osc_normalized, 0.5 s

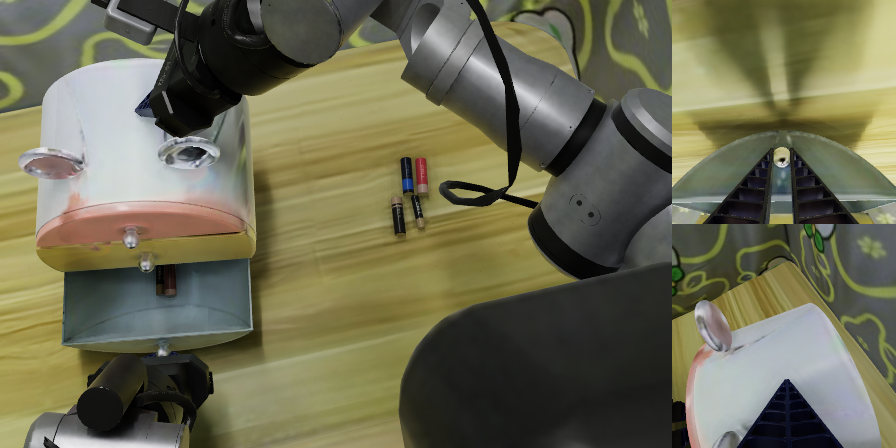R 519 171 255, 21 70 -68, 89 -42 -16, 0. L 317 223 54, 42 -7 -90, 15 99 0, 17. Camera 80 82 988, 35 -9 -93, -24 -97 0

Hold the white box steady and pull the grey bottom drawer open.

[0.001, 0.002, 0.007, 0.000, 0.000, -0.001, 1.00, -0.193, 0.032, 0.019, -0.001, -0.010, 0.003, 0.31]
